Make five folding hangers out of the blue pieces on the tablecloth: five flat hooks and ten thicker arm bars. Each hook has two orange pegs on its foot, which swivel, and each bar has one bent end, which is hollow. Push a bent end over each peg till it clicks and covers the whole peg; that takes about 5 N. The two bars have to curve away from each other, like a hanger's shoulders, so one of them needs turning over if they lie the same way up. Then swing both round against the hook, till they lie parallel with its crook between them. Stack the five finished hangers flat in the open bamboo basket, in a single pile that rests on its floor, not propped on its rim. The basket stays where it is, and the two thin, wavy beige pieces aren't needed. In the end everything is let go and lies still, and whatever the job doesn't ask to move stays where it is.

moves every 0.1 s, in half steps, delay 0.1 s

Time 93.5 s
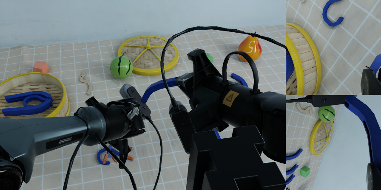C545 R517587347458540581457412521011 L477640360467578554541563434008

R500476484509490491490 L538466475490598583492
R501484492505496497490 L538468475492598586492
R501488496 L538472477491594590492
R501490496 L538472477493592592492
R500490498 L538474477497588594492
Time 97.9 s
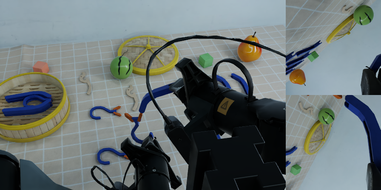C545 R514589345459543581448417517011 L503630345497534594428434521008

R496506501
R496508501
R496508501500500498490
R498508502
R498508502
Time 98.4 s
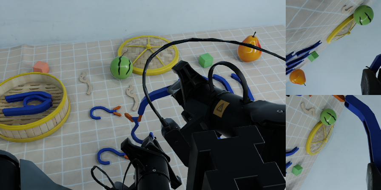C545 R514590345460543581447417518012 L503630345497534594428434521008

R498508502501500496490
R498510502
R498510502
R496510501501500496490
R496514501
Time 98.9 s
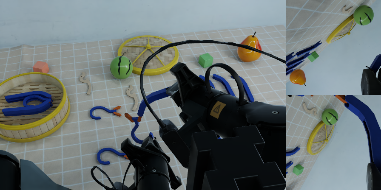C545 R513592345461544581446418519011 L503630345497534594429433521008

R496514499499500496490
R496514499502498500490
R498514500505498505490
R498524498504498503490 L504492503502500498492
R499526494 L506486503504502499493
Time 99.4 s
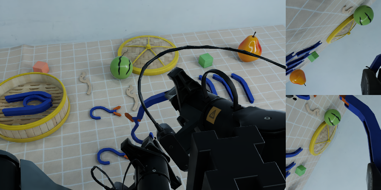C545 R513595346462544581447418519011 L503630345497534594428433521008

R499532492500496498490 L507478505506502499493
R501540490499496494490 L509470505508504499493
R501544490497496492490 L511466506510504499493
R502544488495494491490 L513462506512504500493
R501538490497494492490 L509464505510502497493
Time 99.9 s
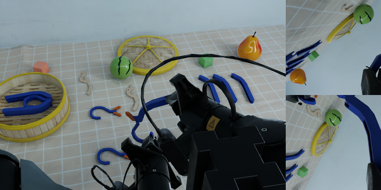C545 R514597346461543582449416520011 L503630345497533594429433521008

R501538490497494490490 L509464505510502497493
R499536490497494490490 L509464505510502497493
R499536490496494487490 L509466505510502497493
R501520494499494492490 L506480503506502499493
R502504498503496494490 L500498500500500498493
R502494498505496497490 L496510499498498498493
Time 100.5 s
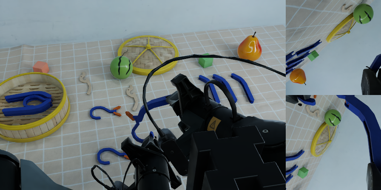C545 R514597346461542582450416519011 L503630345497533594429433521008

R502486500506496499490 L494520497494498499493
R502486502506496499490 L494520497494498499493
R500488500504496499490 L493522495492498499493
R500492500 L495518495494498499493
R498496498 L494516497494498499493
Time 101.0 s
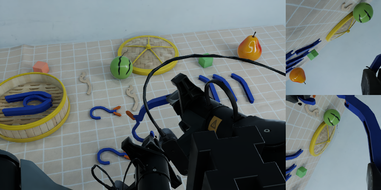C545 R514596346460541582449416518011 L503629345497532595429433521008

R498500498 L496512497
R499502496502496498490 L496510497496498499493
L496510497
L498510498
L498510498
L496510497
L498512498
L498512498
L498512498
L498510498
L498510498
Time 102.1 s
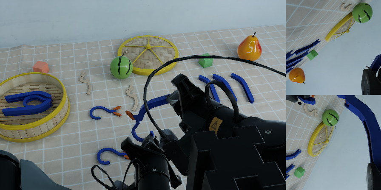C545 R514596345460541582449416517011 L503629345497532595429433521008

L498508500
L498506500
L498506500
L498504500
L498504500
L498504500
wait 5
R498500500500500500521 L500502500
R498502500500500500521 L500500498
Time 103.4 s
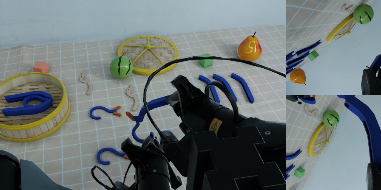C545 R514597345459541582448416517016 L503630345497533594429433521008

R498502502500500500515 L500500500
hold
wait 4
R505496491
R511490477 L500498500500500498493
R519484468498502500500 L498496502499496496493
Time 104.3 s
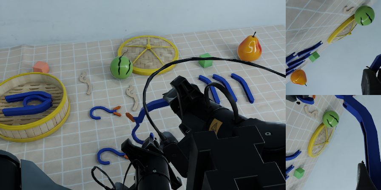C545 R513596343458541581448416515031 L503631345497534594429434522008

R531480466496506499500 L495494505499492494493
R538492489492512501500 L489492508496484485493
R537500511486516502500 L484488514493478479493
R545512537477522507500 L477484517488468470493
R555520552468530510500 L475480519485460462493
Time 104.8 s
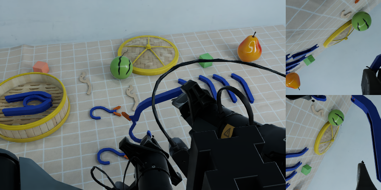C545 R519596342464546581449417525031 L501630347490538592422440516008

R566528564459538516500 L471476520481450449493
R569532571454542522500 L466474523476442440493
R575538582451548529500 L460472527474434430493
R577544586450552535500 L460472527471430423493
R575550594454556542500 L462472529470428415493
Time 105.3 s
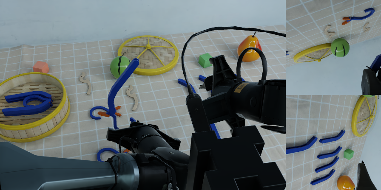C545 R537605359483567572477426563031 L493625352473559576404476484007

R573556599455558546500 L467470532470426411493
R571562609459562557500 L471466534471426405493
R570564617465564564500 L475464535472426403493
R563568626472562569500 L478462539474428401493
R558572632478562572500 L484460542474430399493
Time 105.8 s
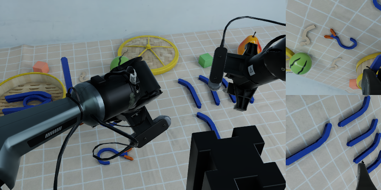C545 R554621381486582555535452580031 L484621359483587546429521433007

R551576635486560569500 L489458547474432397493
R547576638492562568500 L495454552477434396493
R539572633500558559500 L502454557477438394494
R536568628502556553500 L505458561475440393494
R528558611506548541500 L509458566475442391494
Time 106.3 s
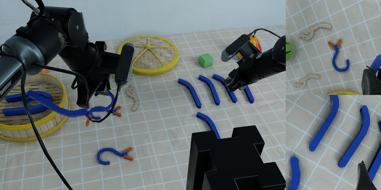C545 R563640406474579556580485558031 L480614369529591530493533406007

R526550599508542531500 L510454568476444389494
R519534576507532521500 L512452570475448391494
R518522559506526515500 L512454570475450393494
R513510538505516509500 L513462565474456401494
R510502526505510505500 L512466560475460409494
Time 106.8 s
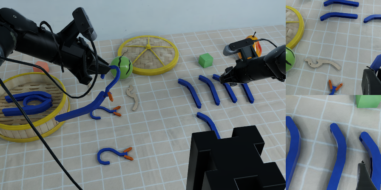C545 R566651420475574563592498539031 L481607382574558534543499410007

R508494517504506503500 L510468554477466422494
R508492513 L509470550480470430494
R506490511 L504474541484474443494
R507492509 L501478535486478454494
R507492507 L496484528491484466494
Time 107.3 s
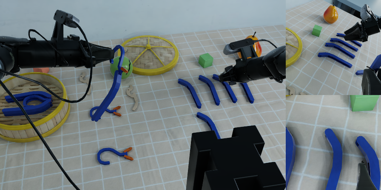C545 R567651421475573564593499537031 L483603391585528544551465422007

R507492507 L495486523494486475494
R505494507 L494490515496490483494
R503496505 L496492512497494490494
L497494510499494494494
L497494508499496496494
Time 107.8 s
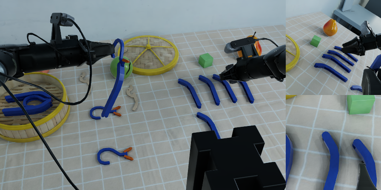C545 R567650422476572564593499537031 L483603393586522547551458425007

L495492507501496496494
L497492508501496496494
L497494506
L497496506
hold
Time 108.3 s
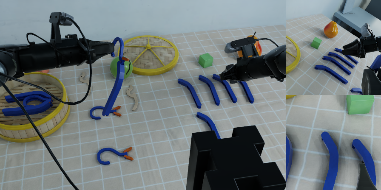C545 R567650422476572565593499536031 L483602394585520548552457426007

hold
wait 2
R499512506
R499524510
R498542516
R497554518
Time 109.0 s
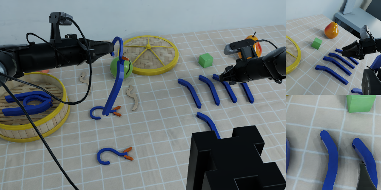C545 R567654423476573564593499537031 L482602394585520548552457426007

R498546514
R497532510
R497514506
R497502504
R495498503
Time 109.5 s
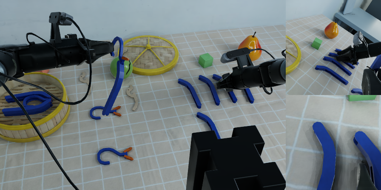C545 R568661425476573564593498536031 L482602394585520548552457426007

R496496501
R496496501
R496498501
R496498501
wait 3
R498500500500502502469
R498500500500502500469
R500500500500502500483
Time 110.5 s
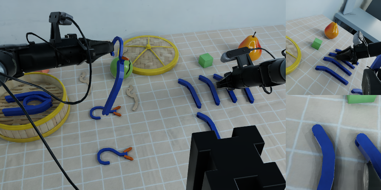C545 R567660425476572565593499536012 L482602394585520548552457426007

R500500498500500500488
R500500498500500500488
R500502498500500500488
R500484498
R501468496
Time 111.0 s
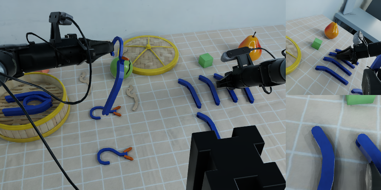C545 R568660425476572565594499535012 L482602394585520548552457426007

R499442496500502502490
R497420495499502504490
R486426488498504514490
R473444478493506521490
R453448459487512536490
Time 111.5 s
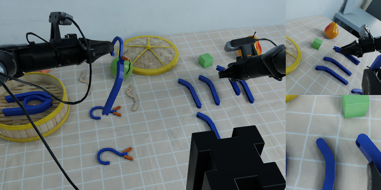C545 R566649424475572565595505532012 L482602394585520548552457426007

R440448443479518549490
R422436422468522566490
R408424410460526579490
R397414400449528588490
R390408393442528591490
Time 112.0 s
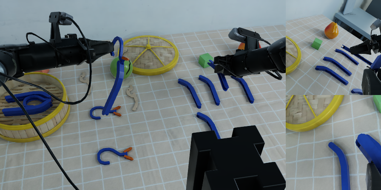C545 R551635410454569557586550510012 L482602394585520548552457426007

R389406389437526590490
R389404389433522587490
R389402389427516584490
R391402387424512582490
R391402385418506577490
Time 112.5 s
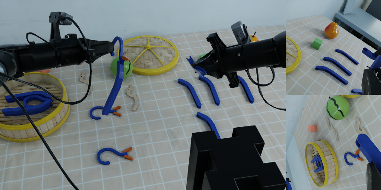C545 R529615389425553539541584465012 L482602394585520548552457426007

R393402386417502573490
R399404390418496567490
R406408396418492561490
R420420410428490550490
R432430422437488542490
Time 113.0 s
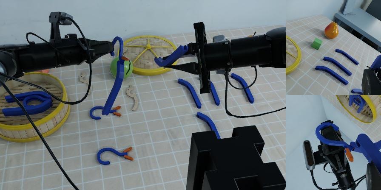C545 R508596369406530516506562422012 L482602394585520548552457426007

R452446441455490530490 L507496493500504498494
R464456454467490521490 L514494488500506498494
R480468469480492515490 L521490483501508496494
R489476478488494510490 L525488479501512496494
R494480485495496507490 L521490481501510496494
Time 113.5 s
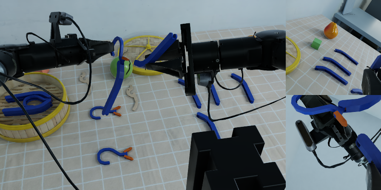C545 R501590362402520507502544410012 L483602393586520548551457426007

R495484489497496506490 L516490484501508496494
R497486490 L512494490
R497486490 L512494490
R497486490 L509494491
R499488490 L509494491
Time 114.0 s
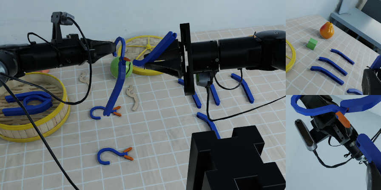C545 R500590362402519507502543410012 L484601392587519546549457424007

R499488492 L509496491
R499490494 L507496495
R500494498 L503498496
hold
hold
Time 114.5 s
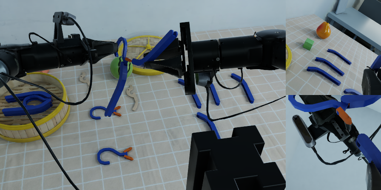C545 R500588360402517505503543410012 L485600391588518544547456423006

hold
hold
L503496494
L505494491498502500494
L508492487
L508492485
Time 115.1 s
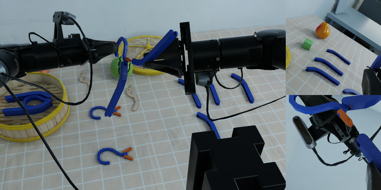C545 R500588360402517505503543410012 L486599391588518544547456423006

L508496489498502500494
L505498493
L503500496
L503502496
L503502496
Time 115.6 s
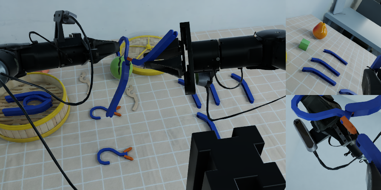C545 R500588360402517505503543410012 L487598389588518543546456423006

L502502498
hold
hold
hold
hold
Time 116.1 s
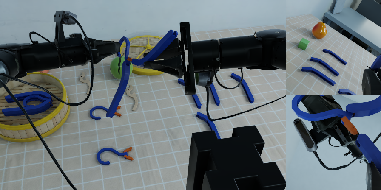C545 R500588360402517505503543410012 L487599389589518543546455423006

L500500500
L502498498
L505496497498502500494
L505496495
L505496493500502498494
L507494493
L507496493500504498494
L507496495
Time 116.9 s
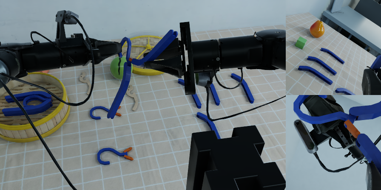C545 R500588360402517505503543410012 L488598388589518542545454423006

L507494493
L509494491500504498494
L512494490500506498494
L514494488501506496494
L516494486501506496494
R497508506503504496490 L512496490
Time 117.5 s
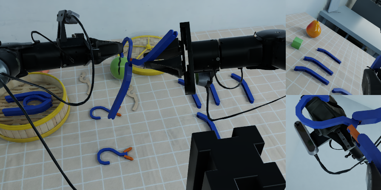C545 R500588360402517505503543410012 L489597386590517539543454422006

R494516513505508495490 L507498495
R497518522505512495490 L513494492500504498494
R500520526505514495490 L518488486500506498494
R506524531503516494490 L525484479501510496494
R507528537501518492490 L535478471503514494494
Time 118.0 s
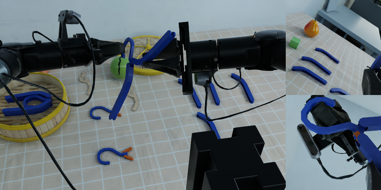C545 R500589362402518508501545411012 L490597386590517539542454422006

R508530540501520492490 L539476467503516494494
R510532540499520492490 L542472464503518494494
R509530536499516492490 L537476465503516494495
R509528536499516492490 L537476465505516495495
R509528534499516492490 L537476465505518495495
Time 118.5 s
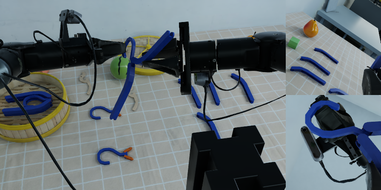C545 R499589363402518511499546411012 L490597386590517539542453422006

R509528534499514494490 L537476465505518495495
R506518517499508496490 L524486477503512496495
R500506498500502498490 L509494491502508498495
R498498488500498500490 L500500498502504498495
R497492479502496502490 L491506507500500500495
R498496486 L489508508
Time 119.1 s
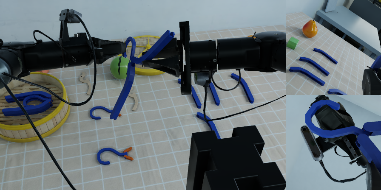C545 R499589362402518511499546411012 L491596385591516538541453422006

R498498488500498500490 L488510510
R499500494 L493510509
R499504496 L495510507
R498506500 L497508506
R498506502500500500490 L497508504500500500495
R498506502 L497508506
R498506502 L497508506
R498506502 L497508506
R498506500 L495508505
R498506500 L495508505
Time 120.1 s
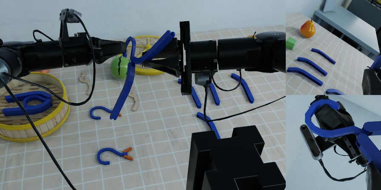C545 R499588362402518511498547412012 L491596385591516538540453422006

R500506500 L497508506
R500504500 L499506504
L499504504
hold
hold
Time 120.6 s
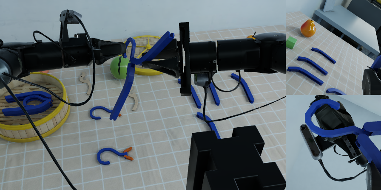C545 R499589362402518511498547412012 L491596385591516537540452422006

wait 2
R500500500498500500520 L500500500
R500500500498500500520
R500500502498500500515
hold
R514498500
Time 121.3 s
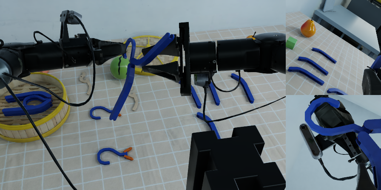C545 R499589362402518511498546411031 L491597385591516537540453421006

R529498498
R536528517496520471540
R539562538494538445540
R524582556495552437540 L492502497494496501495
R509580564502556444535 L482506495486494500495
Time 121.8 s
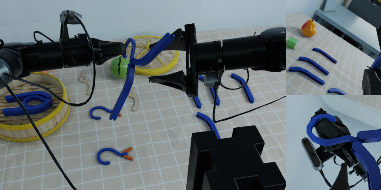C545 R504596364410538522496543410077 L491597385591516538541453422006

R505546549507538467523 L453528491458480498495
R505518533508522485509 L423548487430466496495
R507504521507510495500 L433582490410450493495
R504502515505504497500 L454604493400442492495
R504504513505504497500 L500618500408440491495
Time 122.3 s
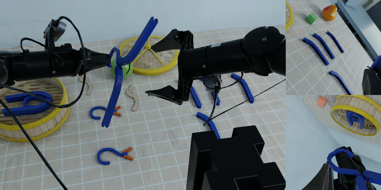C545 R504601369420549535489545411099 L479609384581533548553423464006

R504504513505504497500 L536622503419442490495
R498508516 L540586504446460494495
R490514515 L528550504468474495495
R475526521 L512522504486486498495
R464536527 L504512503494494499495
